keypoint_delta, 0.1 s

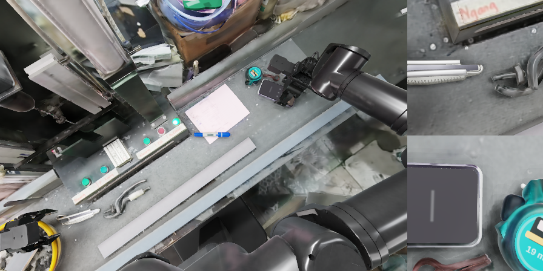R 311 747 328, -16 98 7, 40 0 92, 94. L -472 667 -150, 27 96 7, 26 0 -97, 62. Camera 758, 0 98 20, 100 0 0

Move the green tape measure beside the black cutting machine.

R500499500498501496501500504 L500500500499500504501500495
